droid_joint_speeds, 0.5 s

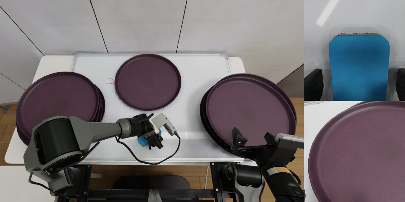R joints -7 2 -28 2 62 2, 114 -321 249, 84 -9 -53, -16 -98 -8, 100. L joints -62 110 -56 5 30 -12, 176 -5 24, 10 -13 -99, -82 -58 -1, 68. Camera -1 -2 761, 42 -1 -91, -2 -100 0

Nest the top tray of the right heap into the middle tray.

[-0.27, 0.66, -0.15, 0.02, -0.04, -0.30, 0.00, 0.01, -0.44, -0.18, -0.08, 0.51, -0.02, 0.32]
